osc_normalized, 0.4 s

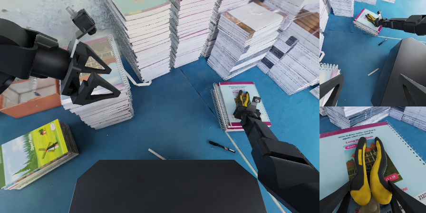R 600 -439 99, 81 -28 -52, -33 -94 0, 57. L 434 142 524, 18 -69 -70, -89 -42 18, 89. Base. Camera 218 27 784, 49 0 -87, 0 -100 0

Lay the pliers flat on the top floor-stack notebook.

[0.010, -0.001, 0.007, -0.004, -0.011, 0.001, -0.70, 0.000, 0.000, 0.000, 0.000, 0.000, 0.000, -0.81, 0.000, 0.000, 0.000]
